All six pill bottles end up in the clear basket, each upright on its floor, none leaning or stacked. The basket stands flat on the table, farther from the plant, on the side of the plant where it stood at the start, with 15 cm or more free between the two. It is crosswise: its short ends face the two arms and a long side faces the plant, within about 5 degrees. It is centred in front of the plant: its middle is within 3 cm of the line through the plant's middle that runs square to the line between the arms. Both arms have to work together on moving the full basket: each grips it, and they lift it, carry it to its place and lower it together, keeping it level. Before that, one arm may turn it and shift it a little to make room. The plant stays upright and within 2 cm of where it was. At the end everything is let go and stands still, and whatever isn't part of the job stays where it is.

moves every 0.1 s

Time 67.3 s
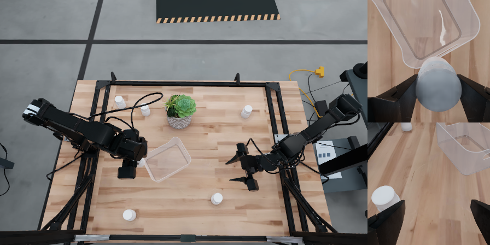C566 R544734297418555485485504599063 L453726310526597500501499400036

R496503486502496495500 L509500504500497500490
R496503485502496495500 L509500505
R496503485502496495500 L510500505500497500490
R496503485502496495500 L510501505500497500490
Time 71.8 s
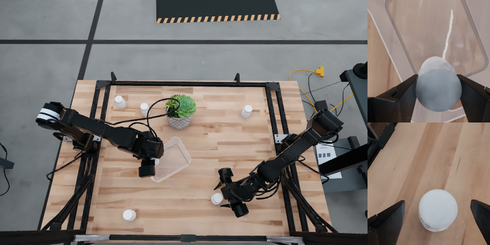C566 R534748275435573478468500595063 L466745316526597502511499401036

R500503500 L500504500
R499503500 L499505500
R499503500 L499507500
R499503500 L500506500
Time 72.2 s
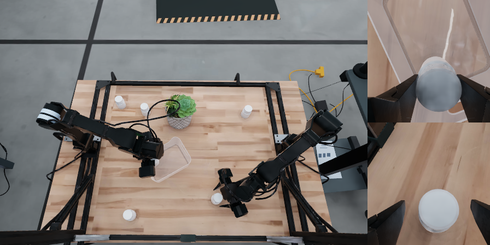C566 R534749274435573478468500595063 L466747316526597502511499401036

R500504500 L501505500
R499503500 L500505500
R499503500 L499505500
R499503500 L499505501
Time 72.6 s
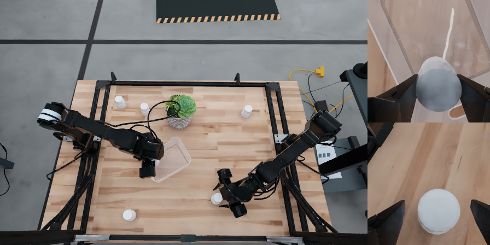C566 R533750274435573478468500595063 L466749316526597502511499401036

R499503500 L500505500
R500503500 L501505500
R500503500 L500505500
R499503500 L500505501
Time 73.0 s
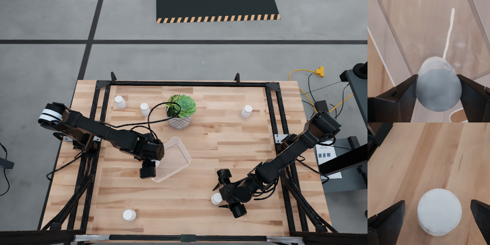C566 R533751274435573478468500595063 L466751316526597502511499401036

R499502499 L500503501
hold
hold
hold
hold
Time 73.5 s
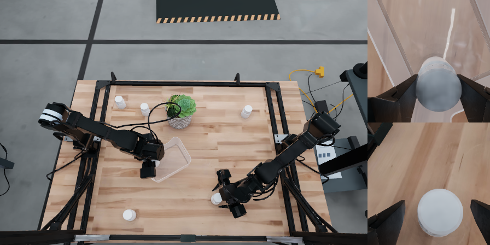C566 R533752274435573478468500595063 L466751316526597502511499401036

R500500500500500500464 L500501500500499499514
R500501500500500500464 L500500499500500499511
R500500500500500500477 L500500500500500500507
R500500501500500500491
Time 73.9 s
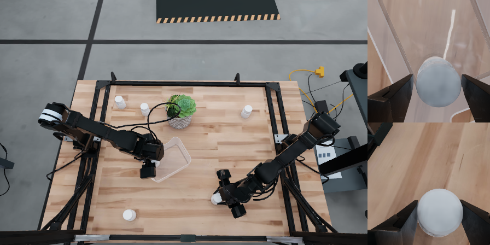C566 R533752274435573478468500595038 L466752316526596502512499401047

R501500500500500500491
R500500500500500500491
R500494501 L500493500
R499488501 L500488500
R499485501 L500485500
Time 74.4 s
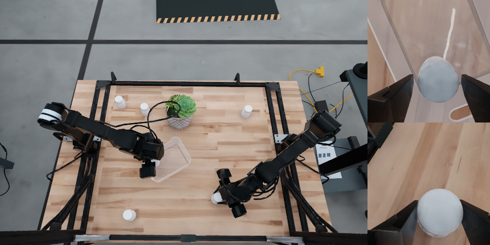C566 R533749274436573478468500595038 L466749316526597502512499401046

R498484501 L500484499
R499487501 L499487500
R496488503500499500490 L498488497
R494488505500498500490 L497489494500501500500
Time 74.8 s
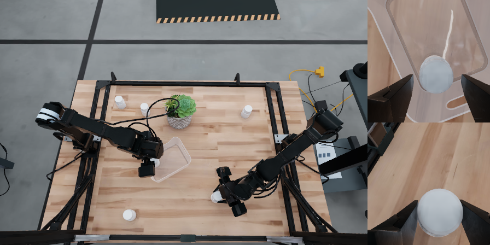C566 R531744275436573478467500595037 L465744315526597502512499401046

R493487505500497500490 L497488492
R494487504500496500490 L497487493500502501500
R493487505500497500490 L496487493
R493487505500497501490 L496487493500502500500
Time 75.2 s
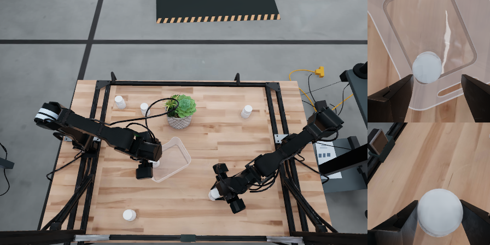C566 R528739277437573475463501593037 L464739312525597502509500400046

R494489505 L497490493
R492490505500497500490 L496494491500502501500
R491492506500496500490 L495497488500503501500
R490493507500496500490 L494497486500504501500
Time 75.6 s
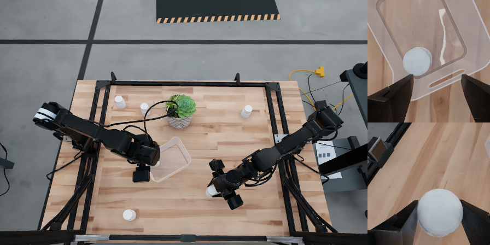C566 R525735279438573472459501591037 L463736308524597501505500400046

R489494508500497500490 L494497486500504501500
R489493508500497500490 L494498486500503501500
R490493507500496500490 L494498486500503501500
R490493506500496500490 L495498487500503501500
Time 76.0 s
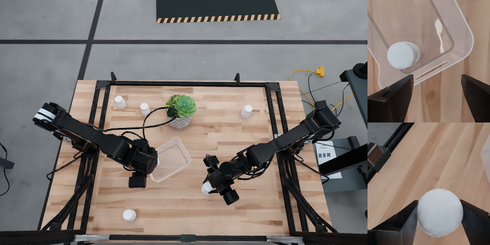C566 R521733282439573469455501589037 L460735303523597500501500400046

R489495507500496500490 L495498487500504502500
R489496508501496500490 L494499486500504502500
R489496508501496500490 L493499486500504501500
R488495508500497500490 L494499486500504501500
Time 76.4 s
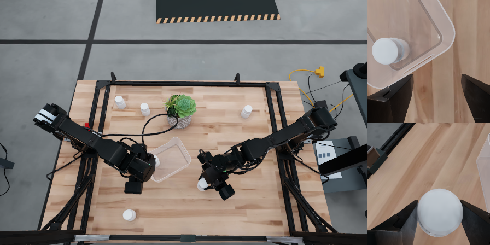C566 R517731285441574466451500587037 L458735298521598499496500400046

R488496508500497500490 L494499486500504501500
R488496508500496500490 L494499486500504501500
R489496507500496501490 L495498486500503501500
R489498508500496500490 L494499486500503502500
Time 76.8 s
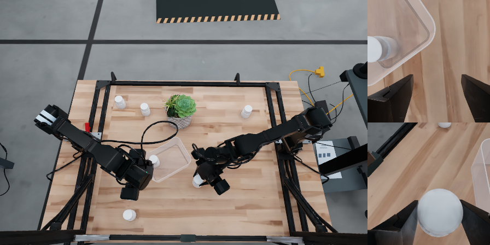C566 R511730289443573463446501584037 L456734292520598499490501401046

R488499509500497500490 L494500486500504502500
R488497508500496500490 L494501486500504501500
R489497508500496500490 L494501486500504501500
R489497508500496500490 L494501486500504501500
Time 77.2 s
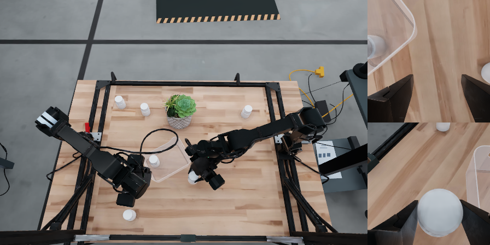C566 R506729292445573460442501581037 L454735287518598498484501401046

R488499508500496500490 L494501486500504502500
R488498508500496500490 L495500486500504502500
R488498508500497500490 L495500486500504501500
R488498508500497500490 L494501486500504501500
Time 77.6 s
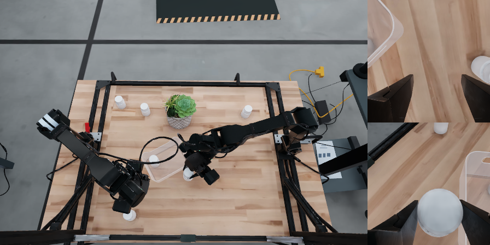C566 R501728295447573457438501579037 L452735281515599497479501402046

R488499508500496500490 L493502486500504501500
R488498508500496501490 L494502486501504501500
R489500508501496500490 L495502487501504502500
R488499509500497500490 L494502486500504502500
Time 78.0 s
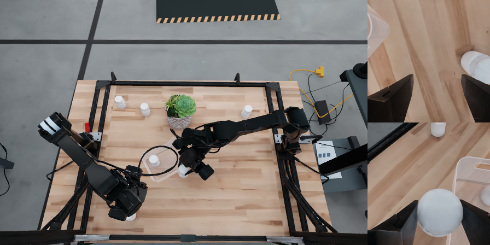C566 R497728298449573454434501575037 L449736276513599497473501404046

R488499508500497500490 L494502486500504501500
R488499508500497500490 L494502486500503501500
R489499508500497500490 L495502487500503501500
R490499507500497500490 L495502488500503501500
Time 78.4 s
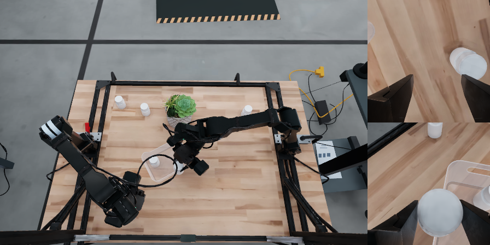C566 R492728301451573452431501572037 L447737271512599497468501405046

R490499507500497501490 L495502489500503501500
R491500506 L496501489
R492499506500498500490 L497501491500502501500
R493499505 L496501492
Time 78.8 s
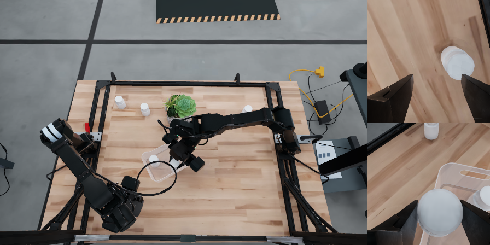C566 R488728304453573451429501570037 L446737267511599497466501406046

R494499504500498500490 L496501493500502501500
R494500504 L497501493
R496501503 L499501496
R497500502 L498501496500501500500
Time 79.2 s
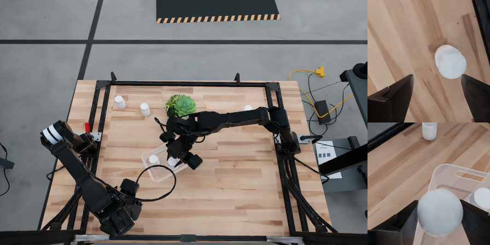C566 R486728305453573450428501569037 L445738265510599497464500407046

R496500502500499500490 L498501496
R496500503 L498500495500501501500
R496500503500498500490 L498500495
R496499504 L498500495499502500500
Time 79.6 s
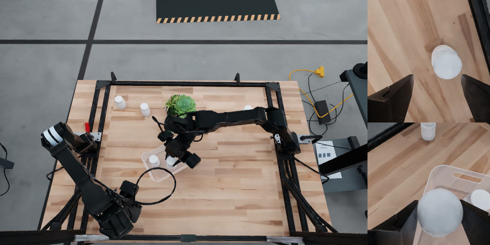C566 R485728306454573449427501568037 L444738263509600497463500407046

R496500503 L498501495
R496500503 L498501495
R496500503500499500490 L498500495500501501500
R496500503 L498500495
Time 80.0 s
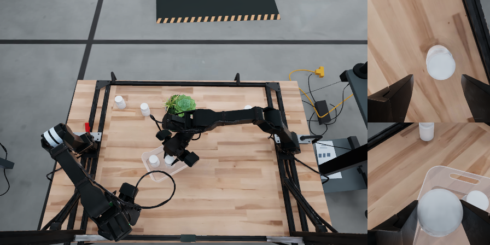C566 R483728307455573449426501567037 L443738261509600496461500408046

R496500503 L498501496
R497500503 L497501495500501500500
R497500502500499500490 L498501496
R498499501 L499500497
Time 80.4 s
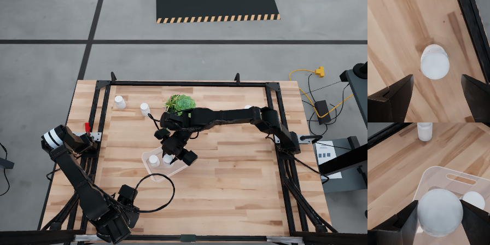C566 R482728308455573448425501566037 L443739259508600496460500408046

hold
hold
hold
hold
R500507500 L501504500500500500516
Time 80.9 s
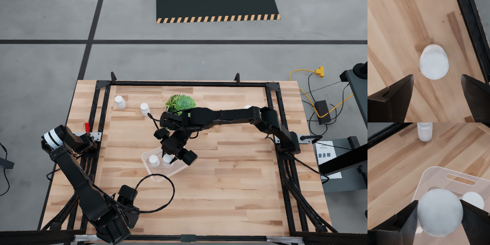C566 R482728308455573448425501566037 L442739259508600496460500408049

R501512500 L501508500500500501516
R501515500 L501509500500500501510
R500515500 L500509500
R500513500 L500509500
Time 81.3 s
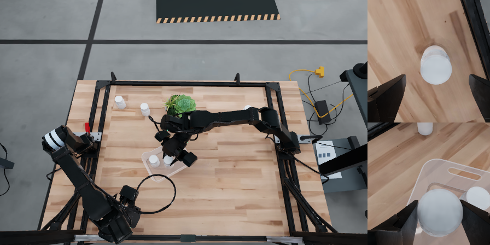C566 R482734308455573448425501566037 L443742259508600496460500408062

R500513500 L500509500
R500514500 L501508500
R500513500 L501508500
R500513500 L500507499
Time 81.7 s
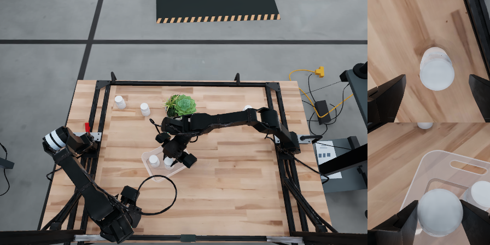C566 R482739308455573448425501566037 L443745259508600496460500408062

R500511499 L500506500
R500511500 L500505499
R500509500 L500505500
R500510500 L500505500
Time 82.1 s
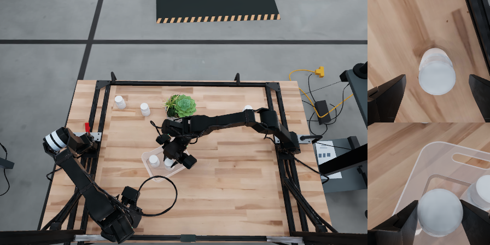C566 R482743308455573448425501566037 L443747259508600496460500408062

R500508500 L500504500
R500504500 L500503500
R500504500 L500503500
R500505500 L500503499
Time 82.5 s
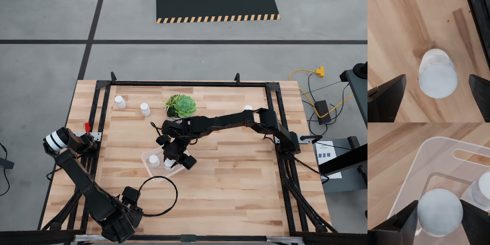C566 R482745308455573448425501566037 L443748259508600496460500408062

R500506500 L500503499
R500505499 L499504500
R501505499 L499504500
R501505499 L500503499
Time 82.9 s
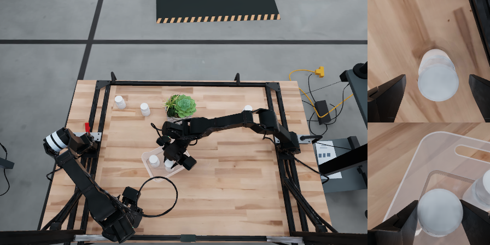C566 R482747308455573448425501566037 L443750259508600496460500408062

R500506500 L500503499
R500505499 L500503500
R500505500 L500503500
R500505501 L500503500
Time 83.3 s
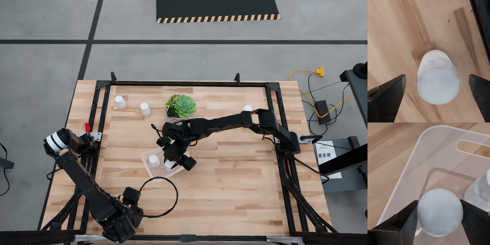C566 R482749308455573448425501566037 L443751259508600496460500408062

R500505501 L499504500
R500506500 L500504500
R500504500 L500503500
hold
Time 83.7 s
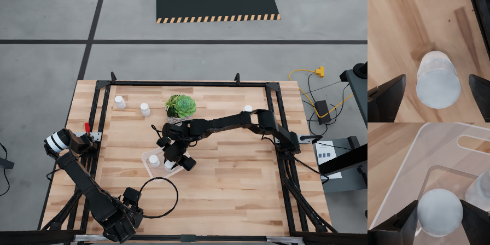C566 R482751308455573448425501566037 L444752259508600496460500408062

hold
hold
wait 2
R500499500500500500514 L500500500500501500465
R500500500500500500510 L499500500500501500465
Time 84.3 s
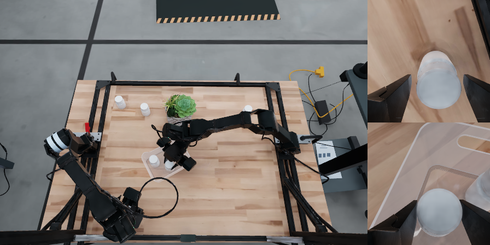C566 R482751308455573448425501566043 L444752259508600496460500409044

R500500500500500500507 L500500500500500500477
L500500500500500500491
L500499500500500500491
L499500501500500500492
R500494499 L500498500
R500488500 L500494500
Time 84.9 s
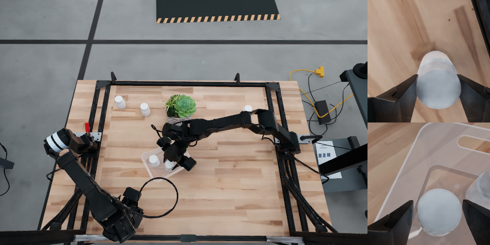C566 R482751308456573448425501566047 L443752259508600496459500409036

R500483500 L500492500
R500484500 L501492500
R500484500 L501493500
R500489500 L500495500
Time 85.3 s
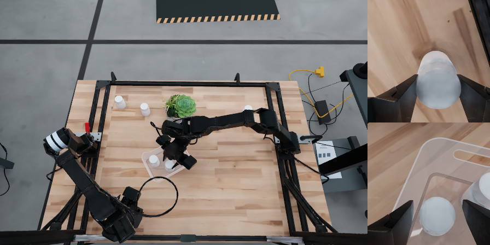C566 R482744308455573448425501566047 L444749259508600496460500409036

R505493502500501500500 L500495501
R510494504500502499500 L501494501
R512494506500503499500 L501493501
R512494507500504500500 L501492501
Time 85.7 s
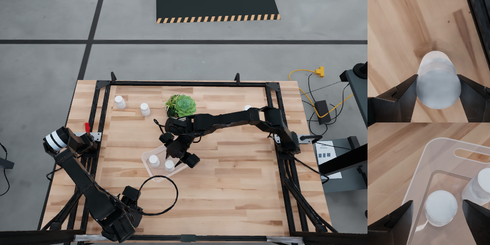C566 R485742309455573449426502568047 L444747260508600496460500408036

R513495506500504500500 L501492501
R513494506500503499500 L501492501
R511495505500503499500 L501494501
R512498506500504499500 L501494502500499500490
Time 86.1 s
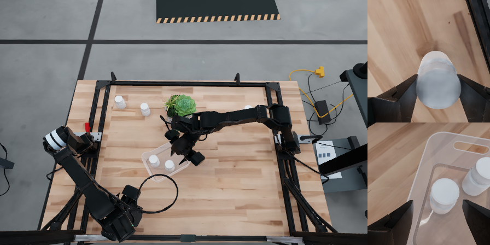C566 R491739312453574451430502571047 L444745260508600496460500408036

R513499507501505499500 L501493503
R513500506501505499500 L502492503
R513501506500505499500 L503493503
R513501506500505499500 L502493503
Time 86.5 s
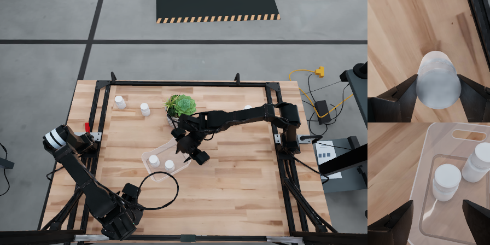C566 R496739314451575455435503576047 L445742262508600497461500408036

R513500507500505499500 L502493504500499500490
R513500507500504499500 L502493503
R511500506500504500500 L502493502
R511500506500504500500 L503494503500499500490
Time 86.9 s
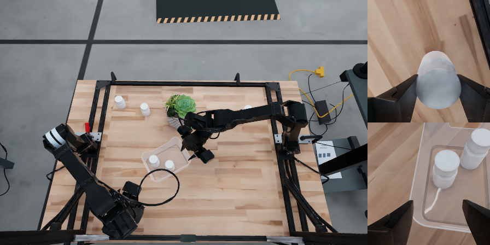C566 R501739317449575458440503580047 L446740263508600497462500408036

R512501506500505499500 L503494504
R513500506500505499500 L503494504
R514500506500506499500 L503494505499499499490
R514500507500506499500 L503495505
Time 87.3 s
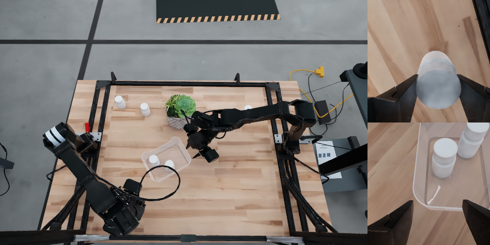C566 R506739319447576462446504584047 L447738265508600497463500407036

R513500507500505499500 L503494505
R513500507500505499500 L503494504500499500490
R510500505500504499500 L502495504
R510501505500504499500 L503496504
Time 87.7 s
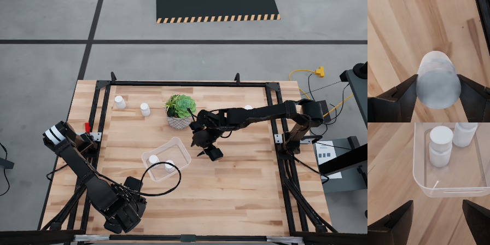C566 R511739322446577465451505587047 L448736266508600497464500407036

R512500506500505499500 L504495505
R513501506500506499500 L504495506500499500490
R513500507500506499500 L504496506
R513500507501506499500 L504495506500499500490
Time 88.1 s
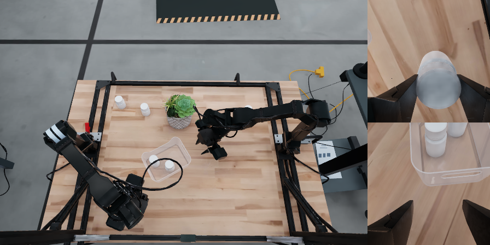C566 R516739324445577469457505590047 L449735269508600497465500406036

R513500507501506499500 L504495506
R513501506500506499500 L504496506500499499490
R513501506500505499500 L504496506
R513501507500506499500 L504496507500498500490
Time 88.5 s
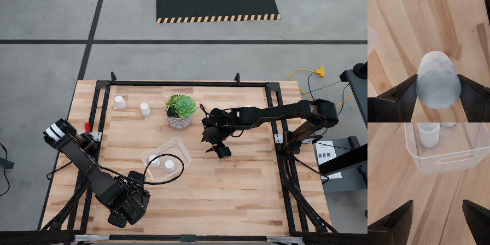C566 R522739327443578475465505594047 L451733271508600497467500406036

R513500507500506499500 L504497507
R514500507500506499500 L504497506
R514500507500506499500 L505496506500499500490
R514501507500506499500 L504496507
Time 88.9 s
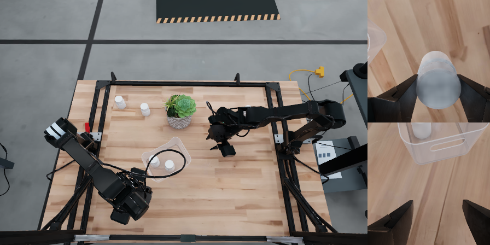C566 R527739330443579479473505596047 L453732274508600498468500405036

R512501506500505499500 L504497506
R511500507500505499500 L504498506500499500490
R512500508500506499500 L504497506
R512500509500506499500 L504497507500498500490
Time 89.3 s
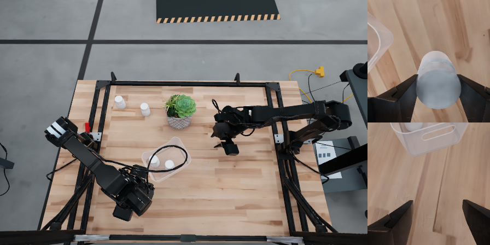C566 R532739332442580484480506598047 L455731277508600498469500405036

R512501509500506499500 L504497507
R512500508500506499500 L505497507
R513500509500507498500 L505497507500499500490
R511500508500505499500 L504497506
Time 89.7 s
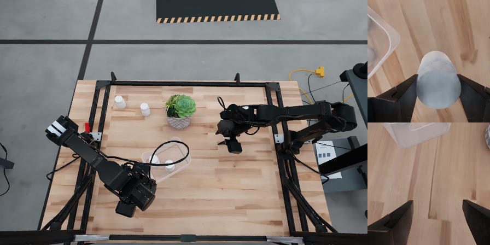C566 R536739335443581488487506599047 L456730279508600498471500404036

R510500508500505499500 L504498506500499499490
R510500509500505499500 L504498506
R511500510501506499500 L505498507500499500490
R512501511501506499500 L505498508
